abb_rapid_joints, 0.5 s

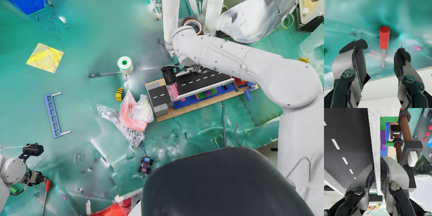R joints 23 -75 -42 -68 -2 -44 66, 504 -196 181, 2 -25 -97, 100 7 0, 7. L joints 19 -7 10 -88 8 -15 -64, 238 534 71, -21 4 -98, -35 -94 4, 33. Camera 193 25 1044, 21 -5 -98, -25 -97 0
T_ROB_R: MoveAbsJ [23.3,-74.9,-42.1,-68.4,-1.9,-44.0,66.0], vmax, fine, tool0;
T_ROB_R: g_MoveTo 7.0;
T_ROB_L: MoveAbsJ [19.0,-6.9,9.7,-88.5,8.2,-14.6,-64.5], vmax, fine, tool0;
T_ROB_L: g_MoveTo 33.2;

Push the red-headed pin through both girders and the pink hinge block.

T_ROB_R: g_MoveTo 0.0;
T_ROB_L: MoveAbsJ [23.5,-10.6,13.0,-87.1,11.2,-9.3,-57.3], vmax, fine, tool0;
T_ROB_L: g_MoveTo 33.5;
